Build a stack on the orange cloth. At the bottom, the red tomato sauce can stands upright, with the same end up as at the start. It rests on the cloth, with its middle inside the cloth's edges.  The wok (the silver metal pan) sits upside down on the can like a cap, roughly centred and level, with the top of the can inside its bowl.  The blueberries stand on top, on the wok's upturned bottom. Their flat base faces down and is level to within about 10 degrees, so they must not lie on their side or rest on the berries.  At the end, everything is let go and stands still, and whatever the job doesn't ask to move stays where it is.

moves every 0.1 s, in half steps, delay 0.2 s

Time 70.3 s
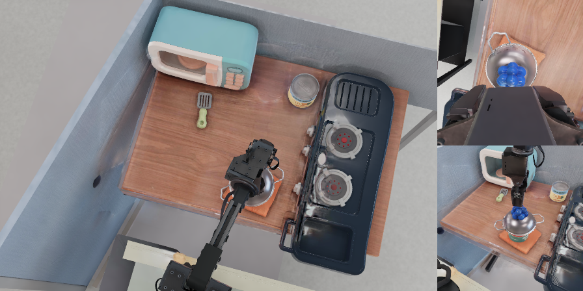C575 R518783307497600497501497400055

done
